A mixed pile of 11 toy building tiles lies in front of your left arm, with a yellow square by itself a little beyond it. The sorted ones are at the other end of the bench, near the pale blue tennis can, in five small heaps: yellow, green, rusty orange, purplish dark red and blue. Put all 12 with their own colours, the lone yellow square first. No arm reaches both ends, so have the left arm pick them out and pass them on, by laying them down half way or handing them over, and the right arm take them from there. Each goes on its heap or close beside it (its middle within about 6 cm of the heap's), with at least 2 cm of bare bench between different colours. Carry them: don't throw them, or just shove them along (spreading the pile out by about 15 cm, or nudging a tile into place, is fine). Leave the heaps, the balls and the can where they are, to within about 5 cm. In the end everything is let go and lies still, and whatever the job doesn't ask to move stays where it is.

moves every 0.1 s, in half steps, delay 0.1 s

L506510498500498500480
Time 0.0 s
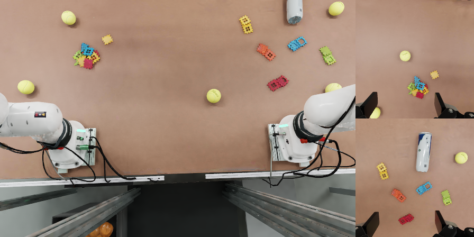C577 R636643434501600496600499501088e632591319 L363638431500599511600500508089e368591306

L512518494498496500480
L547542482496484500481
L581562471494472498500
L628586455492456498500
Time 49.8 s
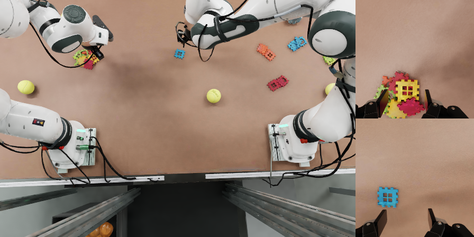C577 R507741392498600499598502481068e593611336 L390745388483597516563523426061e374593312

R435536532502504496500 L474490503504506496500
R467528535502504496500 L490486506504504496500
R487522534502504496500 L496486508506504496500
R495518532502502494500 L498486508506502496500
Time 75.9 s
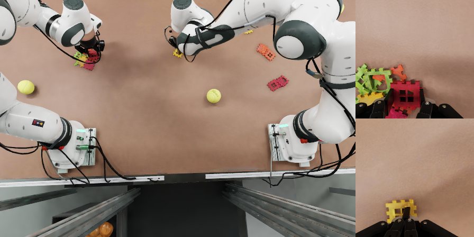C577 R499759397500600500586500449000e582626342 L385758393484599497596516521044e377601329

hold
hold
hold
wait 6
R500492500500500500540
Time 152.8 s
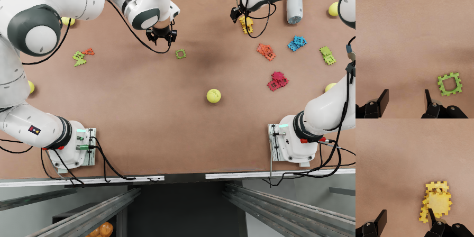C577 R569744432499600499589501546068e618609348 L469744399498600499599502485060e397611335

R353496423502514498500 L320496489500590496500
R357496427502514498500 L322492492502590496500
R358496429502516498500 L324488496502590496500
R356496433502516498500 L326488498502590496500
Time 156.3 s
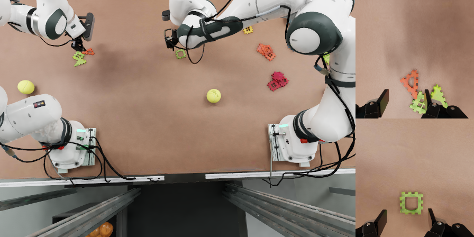C577 R498747396500600500595500532068e588621343 L379746399500600501493500400060e363596321

R512532496 L500538502500496500495
R510546496 L498552502
R502556498 L498560506
R494562500 L502564508
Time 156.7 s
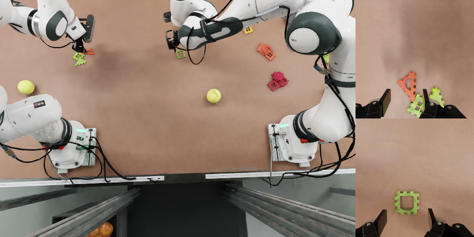C577 R501751396502600499595498531068e587622343 L379750398500600499494499400054e362598324

R490558502 L506556510
R488550502502502506500 L506546510
R488538504502502506500 L506532510
R488526506502502506500 L504522510
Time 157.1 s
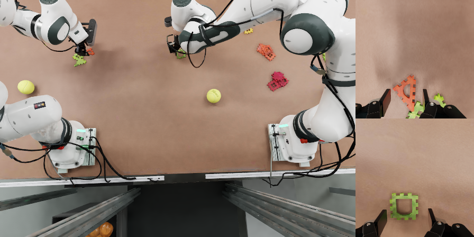C577 R501757395502600499595498531068e586624344 L379757398501600498494499400054e360601329

R488520506 L502516510
R488518506 L502514508
R488518506 L502514508
R488520506 L502514506
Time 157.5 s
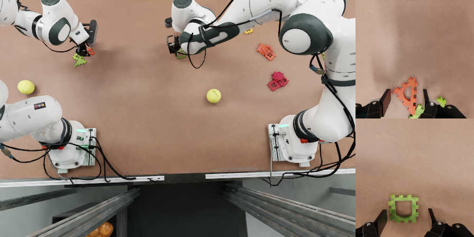C577 R501758395502600499595499531068e585625345 L379758398501600499494499400054e360602331

R488518506 L502512506
R486516505 L502510506
R486514505 L502510506
R486514505 L502508506
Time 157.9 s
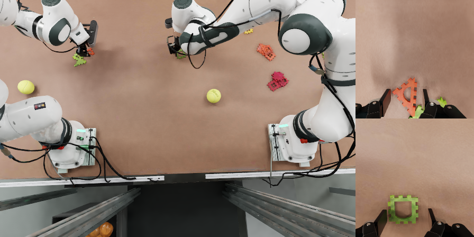C577 R501759395501600499595499531068e585626345 L379759398501600499494499400054e360602332

R488512504 L502508504
R492510504 L502506502
R496504502
R496500504
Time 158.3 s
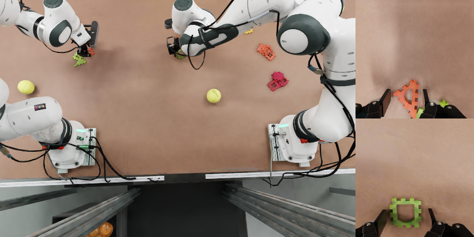C577 R500761395500600499595500530068e585626346 L380760399500600500494500400054e361603332

R498496504
R498496502
hold
hold
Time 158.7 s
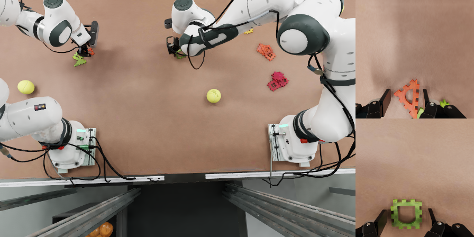C577 R499760396499600500595501530068e585627346 L379760399500600501494500400054e361603333

hold
hold
R502500500500500498460 L500498500500500500460
R502500500500500498460 L500498500500500500460
R502500500500500498460 L500498500500500500460
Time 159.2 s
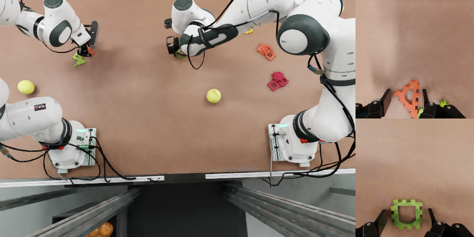C577 R499760396500600500595500530052e585627346 L379760399500600501494500400035e361603333

R502500498500500498460 L500498500500500500465
R502500498500500498460 L500500498498500500467
R502500500500500498460 L500500498498500500467
R502500500500500500460 L500500498498500500467
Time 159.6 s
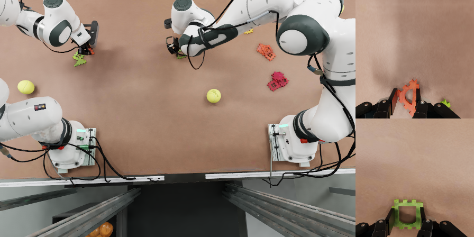C577 R499760396500600500595500530043e584627345 L379760399500600501494501400033e361603332

hold
hold
hold
hold
hold
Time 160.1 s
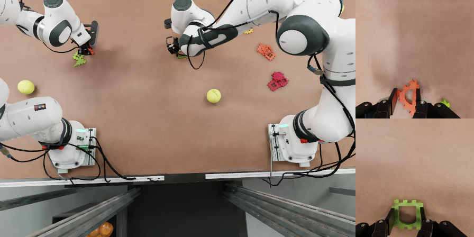C577 R500760396500600500595500530043e584627345 L379760399499600500494500400033e361603332

hold
hold
hold
hold
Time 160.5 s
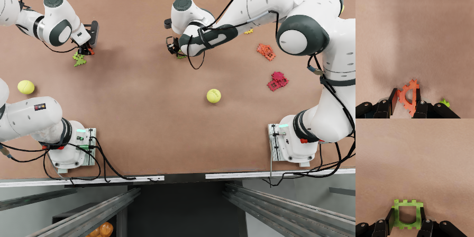C577 R500760396500600500595500530043e584627345 L379760399499600500494500400033e360603332

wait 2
R500490498 L502496500
R500482498 L502492500
R508448498 L502474498
R516414499 L502454498
R556402498 L510430498502498500490
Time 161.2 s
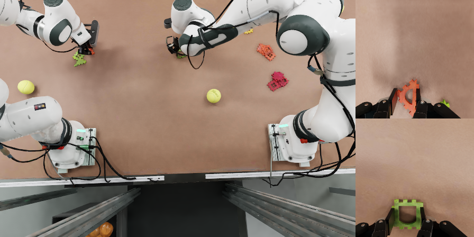C577 R499758397500600501595500530043e586624345 L381759399501600499495499400033e361602331

R596402489 L516410497
R649430479494498498490 L540412493502494504490
R687456473492498498490 L560422488502490504490
R705474469494496500490 L589448483502482504490
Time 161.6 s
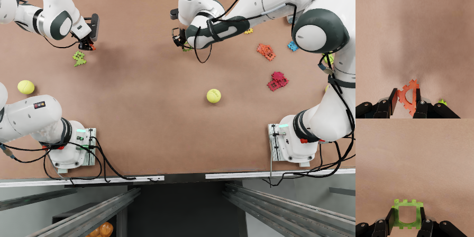C577 R514748400502600502596498529043e594615341 L386749401502600499497499400033e363599326

R709482468494498504490 L611468484502474504490
R707484466496498506490 L627484485502466504490
R703482465498498506490 L634488489502462502490
R699480465 L636492495502460502490
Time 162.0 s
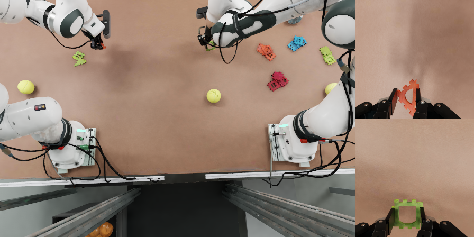C577 R544748400502600500596498529043e607605337 L404746398501600500512500401033e369597324

R697480467 L636496501500460502490
R697478471 L634502505500460502490
R697480475 L634506509500460502490
R697480479 L634510511500460504490
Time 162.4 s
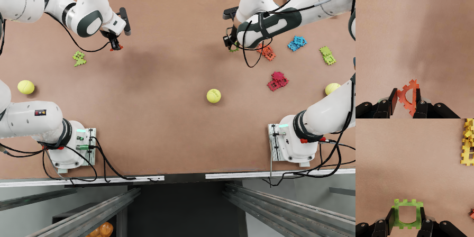C577 R573748399501600499596499529043e617598331 L426744396502600499532499405033e376599326

R695480479 L632512511502460504490
R693482481 L632512513502460504490
R691482483 L632512513502460504490
R689482483 L632510513502460504490
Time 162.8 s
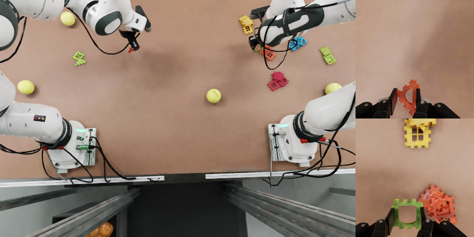C577 R603747398501600499596499529043e625594325 L447744396502600499551498414033e383603331

R687484485 L634510515502460506490
R685484485 L633510517504460506490
R683484487 L635512517504460506490
R683486489 L635512519504460504490
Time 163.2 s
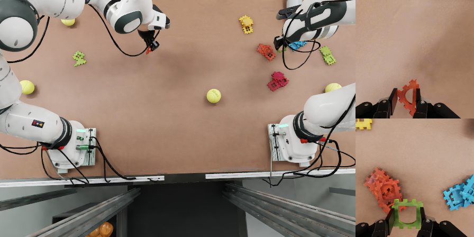C577 R632747398501600498596499529043e632592323 L467744395502600498568497427033e392609335

R681486489 L637512519504462504490
R680486491 L631520519506466504490
R678488496 L625526519506472506490
R676490504 L605540518506478506490
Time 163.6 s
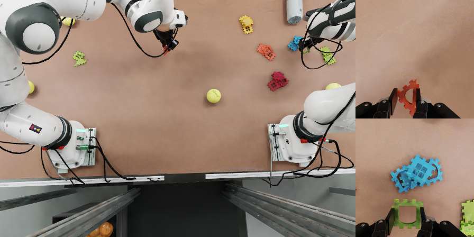C577 R661746395501600499596499529043e639592322 L487744395502600498580497441033e402616338

R674496506 L587550519506484506490
R648518507 L557558522506488504490
R624538509 L535562521506492504490
R578556511496496504490 L515556521508496504490
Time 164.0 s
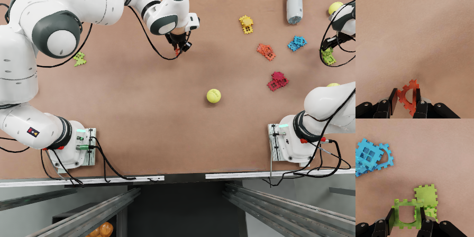C577 R686745395502600501596498529043e645594325 L497751394502600496584497447033e409624341

R542566512498496504490 L509548520508498504490
R515562515 L507536518510500504490
R503554514 L509528516510500502490
R500536512 L511518516510502502490
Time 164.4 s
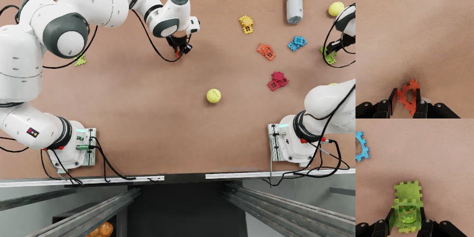C577 R691754395502600499595499530043e649599332 L497757395501600495585497447033e411629343

R500522512 L511512514510502502490
R500508512 L509508514512502502490
R500502512 L509506514512502502490
R500500512 L508506512510502502490
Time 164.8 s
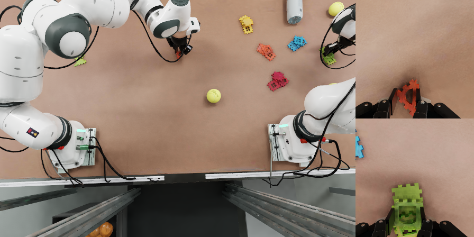C577 R691757395502600498595499530043e650601335 L497758395500600495585497447033e412630343

R500500510 L508506512510500502490
R500500510 L508506510508500500490
R500500508 L506504506506500500490
R502500504 L504504504
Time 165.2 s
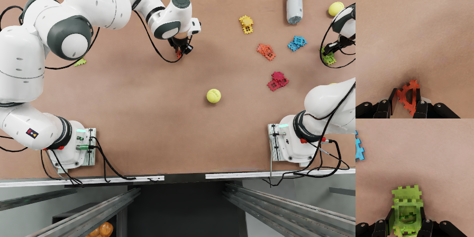C577 R691757396501600500595500531043e651601335 L498759396500600499585500447033e413630342

R500502502
hold
hold
hold
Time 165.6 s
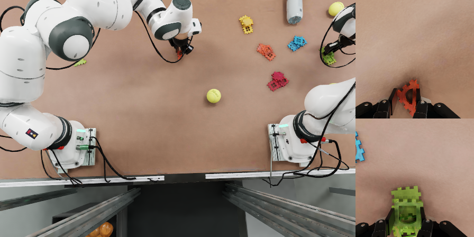C577 R691757396500600500595500531043e651601335 L498759397500600500585500447033e414630342

hold
hold
hold
R500498500498500500518 L498498498500500500521
R500498500498500500518 L498498498500500500521
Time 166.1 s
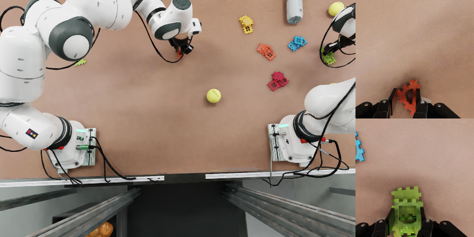C577 R691757396500600500595500531043e651601335 L498759397500600500585500447033e414630342

R500498500498500500518 L498498498500500500521
R500500498498500500513 L498498498500500500513
R498490498 L498494498
R498482496 L498490498
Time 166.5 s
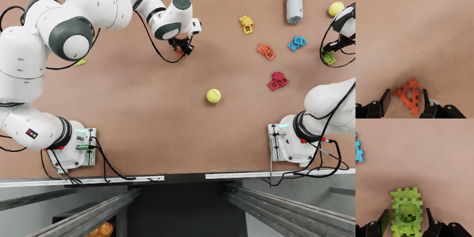C577 R691757397500600501595500531061e651601335 L498759397500600500585500447054e414630342

R492450496 L498470498
R484418495 L498452498
R450408494498502500500 L486424495
R416408491498504500500 L472404493
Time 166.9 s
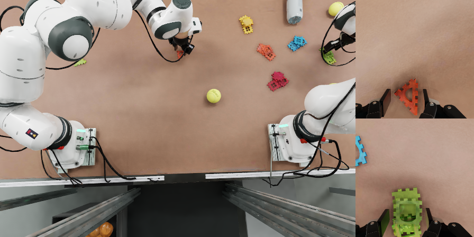C577 R691752398499600500595500531061e649599332 L500756398501600501585500447054e412628341

R367432483498510498500 L440406486498502502500
R329458474498512498500 L411416477496504504500
R305478469498516498500 L375442465496510504500
R297486469500518498500 L351464459494512504500
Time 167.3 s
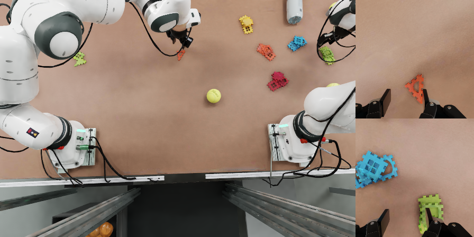C577 R670745400499600499596502526061e641594325 L493745400500600503585502447054e407621339

R303486473500522496500 L340478454496516504500
R311486475502526496500 L336486452498518502500
R317484477504530496500 L338486452498522502500
R319484479504532496500 L338484452500524502500
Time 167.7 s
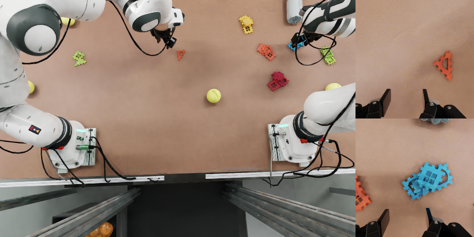C577 R639745399498600498599502515061e634592322 L472744398498600503580504441054e398611335

R321486481504532496500 L340482454502526504500
R321486481504534496500 L339482456502528504500
R322488486504534494500 L339482456504528504500
R322488490504534494500 L339482458506530504500
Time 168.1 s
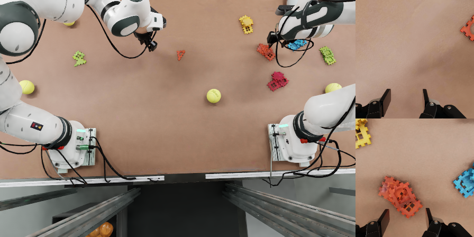C577 R610745397498600498600502498061e627592321 L451744395497600504572505431054e389604329

R322490498504534496500 L337482460506530504500
R320494499502534498500 L335482462506530506500
R320502501500534498500 L335482466508530506500
R320506503498534496500 L335482468508530506500
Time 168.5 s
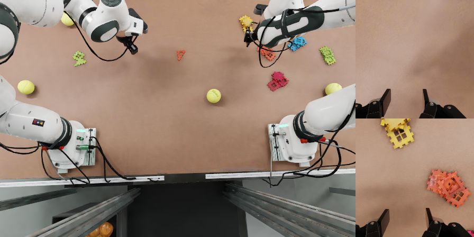C577 R582742396498600501598502481061e621593322 L430744392496600506562508422054e382598322

R318508503496534496500 L337484468508528506500
R316508505496534496500 L337484468508528506500
R316508507498532496500 L339484468508526506500
R316510507498532494500 L341484468508524506500
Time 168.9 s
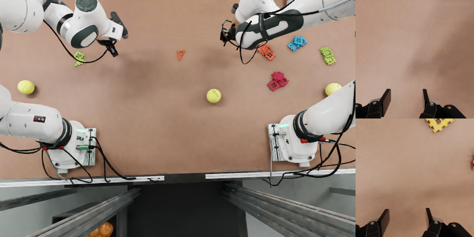C577 R553742395498600500594502465061e613598328 L409744390495599510551511415054e376594316

R316510509498528494500 L341488466508522504500
R316510509498526494500 L343492466508520504500
R315516513500522494500 L351496467506516504500
R319522517502520494500 L361498469504514504500
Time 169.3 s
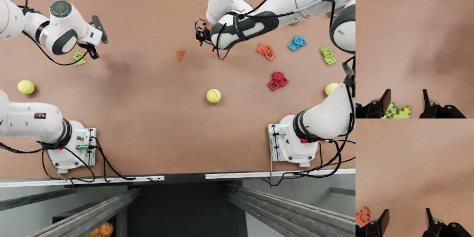C577 R525742394497600499588502453061e602605335 L387745388495599513542514410054e371592311

R339526520502516494500 L387496472504510502500
R359528521502512492500 L409496475504508502500
R405524523504508492500 L441492478504506502500
R441518524504506492500 L463490481504504502500
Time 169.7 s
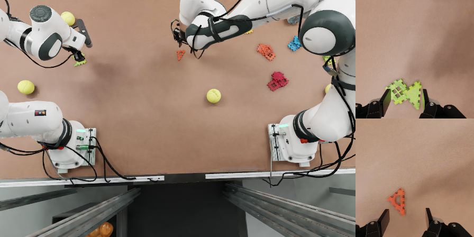C577 R501745393497600497586501448061e591615339 L373746387494599514539515409054e368592311

R475510523506504494500 L479488483
R497502520506504494500 L485486483
R507496516506504492500 L485486483
R510494512506504492500 L485486483
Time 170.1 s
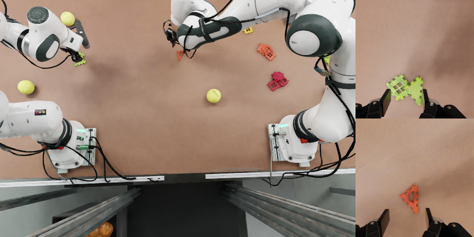C577 R497747395497600497585501448061e587620341 L372747387494599514538515409054e367592311

R508494510506502492500 L485486483
R508496508506502492500 L485486483
R506496506504502494500 L485488485
R504498504 L488488490
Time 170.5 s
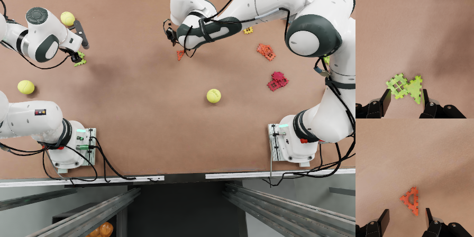C577 R498747396499600499585500447061e587620341 L371746385494599515538516409054e367591309

L494492494
L498496498
hold
L502504502
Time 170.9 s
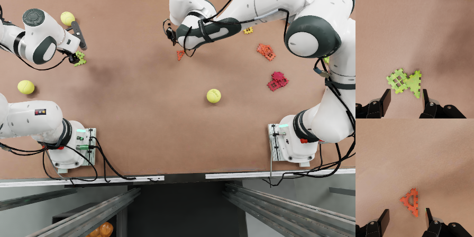C577 R498747396500600500585500447061e586620341 L370744384494599516538517409054e367591306

L502506504
L502506504
L502506504
L502506504
L502506504
L502506504
L502506504
R502508500500496500500 L500514504494500498500
R504518502500490500500 L498524504488500496500
R504534502500490500500 L496540506484498493500
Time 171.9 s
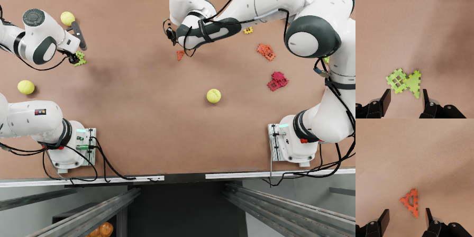C577 R499747396501600500585500447061e586620341 L370745384494599515537516409054e367591307

R502550502500490502500 L498554506482498493500
R500556504500492502500 L504562506486498495500
R496558506500492504500 L504564506490498498500
R494550508500494504500 L504556506494498498500
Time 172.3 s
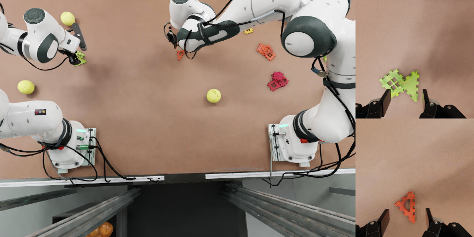C577 R500754395502600499586498449061e585623342 L369752384497600508538509408054e366594315

R490540510502494506500 L504546508
R488526512502494506500 L508532508
R488518510502494506500 L510520508
R490512510502494504500 L510512508
